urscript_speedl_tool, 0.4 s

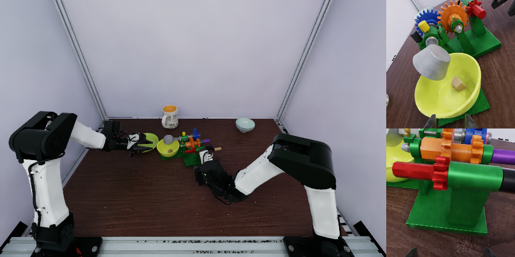R 43 614 484, -31 41 86, 93 -5 36, 58. L -202 578 576, 91 33 25, 9 44 -89, 26. Camera 665, 0 63 77, 100 -1 0

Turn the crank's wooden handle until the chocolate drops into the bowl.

speedl(in_tool([-0.010, 0.007, 0.081, -0.03, -0.03, -0.02]), a=5) # right
rq_move(98) # right
speedl(in_tool([0.000, 0.000, 0.000, 0.00, 0.00, 0.00]), a=5) # left
rq_move(187) # left
